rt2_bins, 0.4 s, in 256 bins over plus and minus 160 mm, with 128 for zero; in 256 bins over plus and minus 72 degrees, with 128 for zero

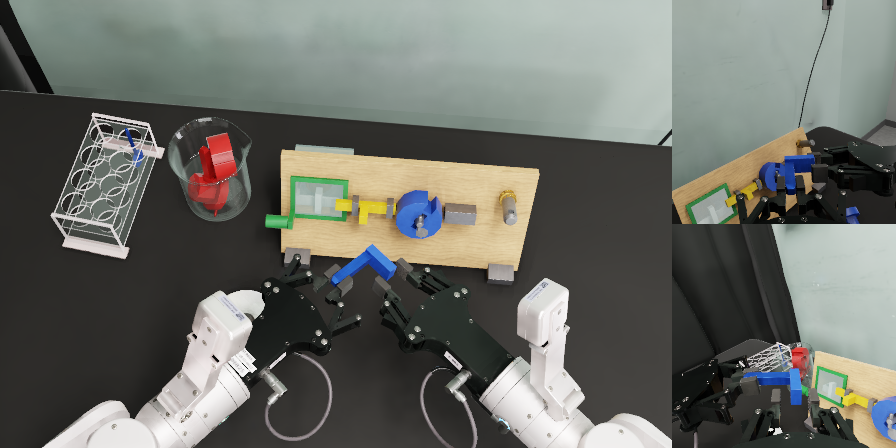R 519 -48 217, 63 78 0, 76 -61 -23, 26. L 507 12 228, 78 -63 -5, -63 -78 -1, 10. Camera 192 -28 1007, 44 6 -90, 13 -99 0

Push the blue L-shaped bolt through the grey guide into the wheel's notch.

0 131 132 128 129 128 127 255 128 128 128 128 128 128 255
